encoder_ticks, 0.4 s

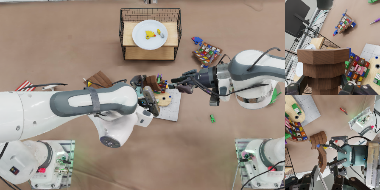R joints 52 -27 4 -154 101 153 98, 257 -73 329, 4 88 -48, -79 32 52, 32. L joints -38 -5 -31 -142 98 144 -75, 293 30 247, 79 -35 -51, -61 -36 -70, 62. Camera -41 28 1065, 32 2 -95, -1 -100 -3
2641,1746,2094,294,3196,3793,3167,32,1611,1988,1700,428,3168,3686,1190,62

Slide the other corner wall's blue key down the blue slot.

2639,1749,2097,292,3209,3818,3161,32,1613,2004,1695,441,3176,3677,1183,22
